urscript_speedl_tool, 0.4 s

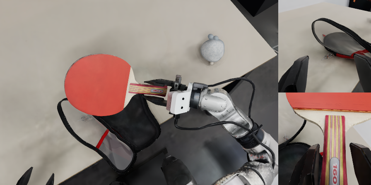R 22 629 235, -95 19 25, 11 -55 83, 32. L -231 660 32, 27 21 94, 96 -1 -28, 50. Camera 844, 0 94 34, 100 0 0

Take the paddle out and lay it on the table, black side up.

speedl(in_tool([0.024, -0.002, 0.029, 0.33, 0.64, -0.83]), a=5) # right
rq_move(255) # right
speedl(in_tool([0.043, 0.037, 0.003, -0.20, 0.00, -0.14]), a=5) # left
rq_move(85) # left
